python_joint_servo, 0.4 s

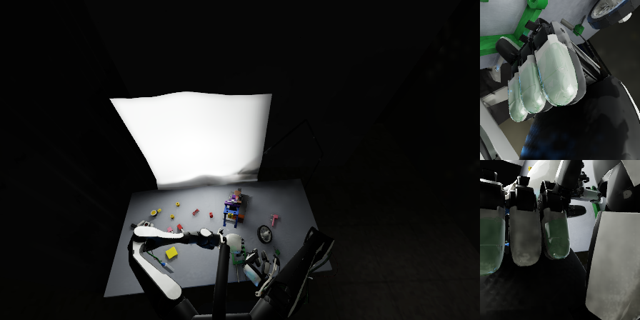R joints -102 -71 11 -4 93 150, 196 -150 186, 65 -17 -74, -32 -95 -6, 18, tips 44 92 63, 48 52 71, 19 76 -1, 32 72 -13, 47 73 -29. L joints 38 -74 51 91 -19 -3, 212 -19 35, -49 -7 -87, 13 -99 1, 33, tips 14 -100 66, 19 -44 73, 9 -76 -4, 27 -74 -14, 44 -77 -30. Camera -43 -41 1200, 63 -2 -78, -2 -100 1
right.servo_j([-1.785, -1.239, 0.188, -0.066, 1.629, 2.625])
right.gripper.move(0.018)
right.move_thumb(0.044, 0.092, 0.063)
right.move_index(0.048, 0.052, 0.071)
right.move_middle(0.019, 0.076, -0.001)
right.move_ring(0.032, 0.072, -0.013)
right.move_little(0.047, 0.073, -0.029)
left.servo_j([0.663, -1.288, 0.891, 1.581, -0.331, -0.060])
left.gripper.move(0.033)
left.move_thumb(0.014, -0.100, 0.066)
left.move_index(0.019, -0.044, 0.073)
left.move_middle(0.009, -0.076, -0.004)
left.move_ring(0.027, -0.074, -0.014)
left.move_little(0.044, -0.077, -0.030)

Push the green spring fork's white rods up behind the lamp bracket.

right.gripper.move(0.023)
right.move_thumb(0.044, 0.091, 0.063)
right.move_index(0.048, 0.053, 0.071)
left.servo_j([0.709, -1.322, 0.904, 1.470, -0.309, 0.068])
left.gripper.move(0.030)
left.move_index(0.019, -0.043, 0.074)
